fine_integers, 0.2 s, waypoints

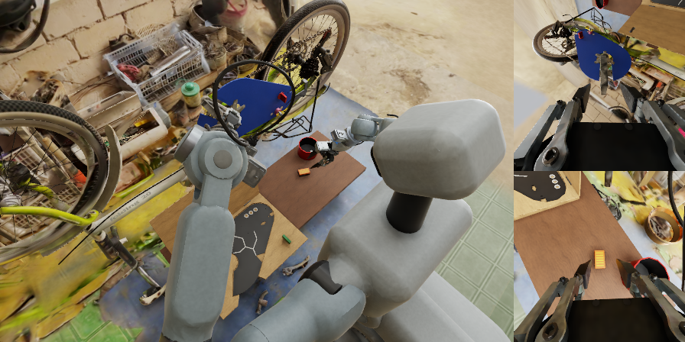R 438 -305 234, 40 40 -82, 85 -49 18, 47. L 418 137 846, 63 -49 -60, 1 78 -62, 54. Camera -18 423 1436, 41 -36 -84, -67 -74 0
43823,-30509,23414,-24489,-15139,-8744,4712,41819,13682,84625,-2768,23382,-8203,5382

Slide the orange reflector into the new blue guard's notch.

44247,-30799,22587,-24532,-14760,-8109,4804,41819,13682,84629,-2792,23366,-8204,5460
